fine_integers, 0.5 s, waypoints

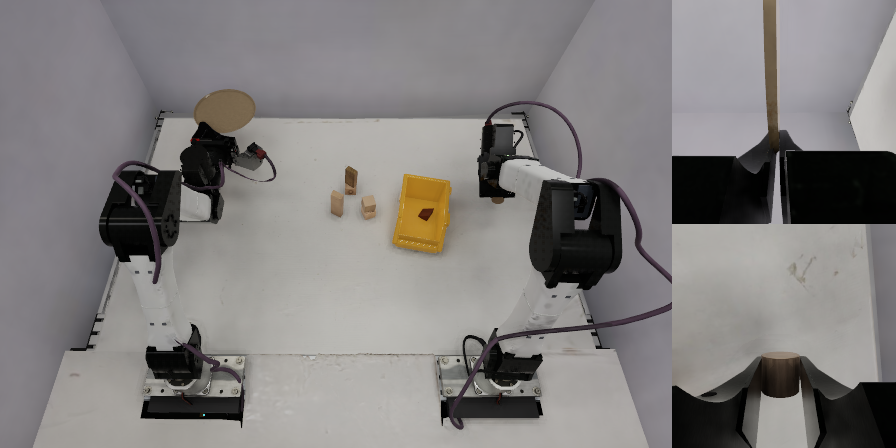R 429 -398 67, 48 -44 -76, -22 -90 38, 30. L 562 340 159, 100 -1 -2, -2 0 -100, 5. Camera -115 15 870, 49 0 -87, 0 -100 0
42882,-39827,6748,25896,-1520,7434,2961,56223,34029,15941,-12191,12324,-12085,456

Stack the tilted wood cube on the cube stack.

43480,-33622,12459,24113,6780,5385,1820,56223,34028,15940,-12198,12341,-12084,0
